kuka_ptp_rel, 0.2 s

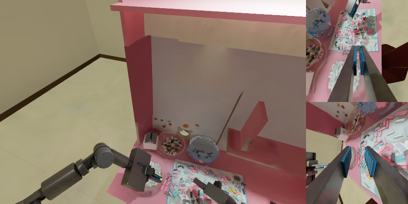R joints 78 -77 55 90 7 -14 -118, 309 -199 124, 69 51 -51, -13 -61 -78, 25. L joints -106 -92 142 -83 -44 64 58, 315 -14 151, -7 -70 -71, -98 19 -10, 5. Torso joints 277. Base. Camera 57 0 840, 75 1 -66, 0 -100 -1

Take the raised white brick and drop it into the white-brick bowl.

R: PTP_REL {A1 0.28, A2 -7.39, A3 4.81, A4 3.16, A5 -14.11, A6 -18.12, A7 -2.19}
L: PTP_REL {A1 0.12, A2 0.37, A3 3.16, A4 -2.73, A5 8.16, A6 1.40, A7 -5.74}
L: GRIP(1.2)
